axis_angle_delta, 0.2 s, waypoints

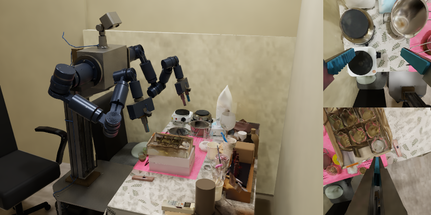R 360 -208 220, 29 -7 -95, -24 -97 0, 0. L 397 427 174, 30 0 -95, 0 -100 0, 91. Camera 959 -1611 900, -32 88 -34, 94 35 0

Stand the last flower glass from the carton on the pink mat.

right position: 3.9 -1.2 -1.0; rotation: 0.28 -0.45 -0.85 0.7
left position: -0.1 -0.2 -0.2; gripper: 9.1
